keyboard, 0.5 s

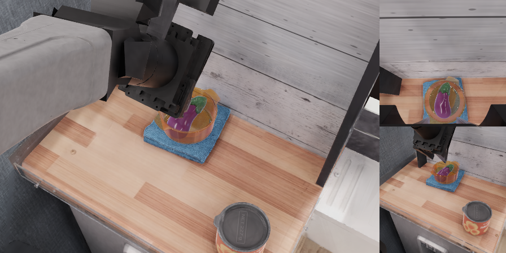R -25 496 396, 35 75 56, 85 0 -52, 41. Camera 600, 0 81 58, 100 0 0

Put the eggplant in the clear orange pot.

esc
